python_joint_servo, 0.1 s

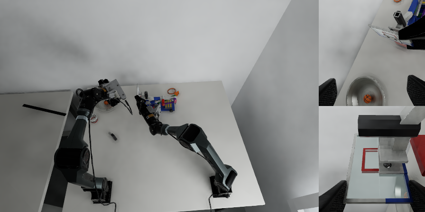R joints 48 134 -83 28 -49 69, 464 121 141, 87 49 -2, 0 -4 -100, 73. L joints -4 88 -80 -21 44 72, 427 229 284, 67 -27 -69, -72 -47 -51, 85. Camera -187 15 1029, 57 -2 -82, -4 -100 -1
right.servo_j([0.835, 2.333, -1.455, 0.494, -0.862, 1.200])
right.gripper.move(0.073)
left.servo_j([-0.076, 1.541, -1.399, -0.359, 0.770, 1.264])
left.gripper.move(0.085)

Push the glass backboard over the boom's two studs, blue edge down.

right.servo_j([0.828, 2.324, -1.434, 0.481, -0.870, 1.223])
right.gripper.move(0.032)
